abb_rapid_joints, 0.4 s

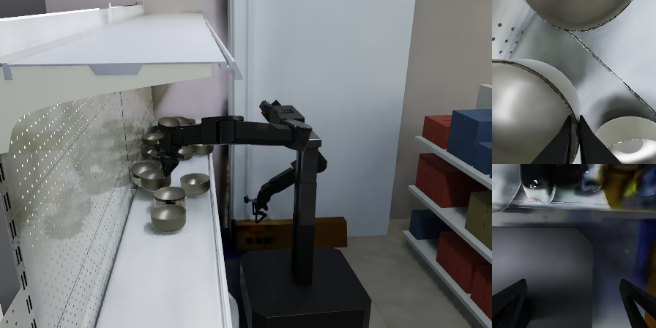R joints 40 5 -1 -99 -4 0 39, 214 -232 -362, 35 0 -94, 0 -100 1, 99. L joints 106 -34 -114 80 95 -7 -68, 667 195 89, 22 -1 -97, -76 -63 -17, 8. Torso joints 120. Base. Camera 567 2039 795, -12 -93 -34, -99 13 0
T_ROB_R: MoveAbsJ [39.6,4.8,-1.0,-99.3,-4.5,0.2,39.5], vmax, fine, tool0;
T_ROB_R: g_MoveTo 99.3;
T_ROB_L: MoveAbsJ [106.4,-34.4,-114.2,79.8,94.8,-7.0,-68.1], vmax, fine, tool0;
T_ROB_L: g_MoveTo 7.6;
Set_torso [120.0];
Set_base [0.0,0.0,0.0];

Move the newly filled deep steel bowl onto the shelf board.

T_ROB_L: MoveAbsJ [105.3,-34.3,-114.3,80.4,93.5,-6.2,-65.9], vmax, fine, tool0;
T_ROB_L: g_MoveTo 0.0;
